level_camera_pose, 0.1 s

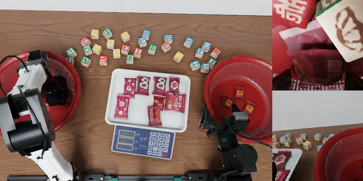R 305 727 215, -6 7 100, 99 9 6, 100. L -254 891 302, 18 98 0, -13 3 99, 61. Camera 913, 4 94 35, 100 -4 0
R576682304494507600599509506100 L437723326518598500487503599061

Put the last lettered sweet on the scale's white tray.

L439725324520598498489504599056
